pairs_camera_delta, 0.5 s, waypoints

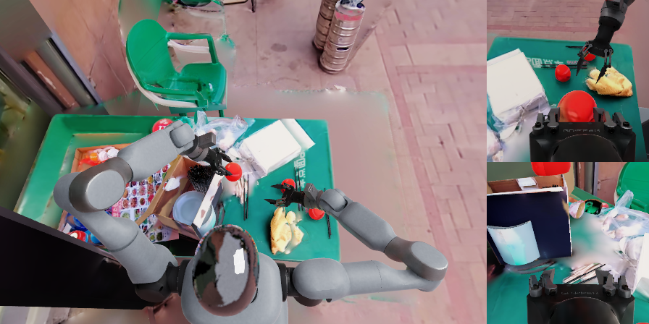R 113 137 1302, -77 -6 63, 44 -77 46, 68. L -46 25 1167, 56 35 76, 6 89 -45, 53. Camera 1417, -1 -46 -89

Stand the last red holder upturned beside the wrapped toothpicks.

R: position x=+9 y=-50 z=-88 rotation rx=+5.3 ry=-9.2 rz=-10.9 grip=+11 | L: position x=+82 y=+30 z=+23 rotation rx=+0.0 ry=+6.7 rz=+12.8 grip=-41
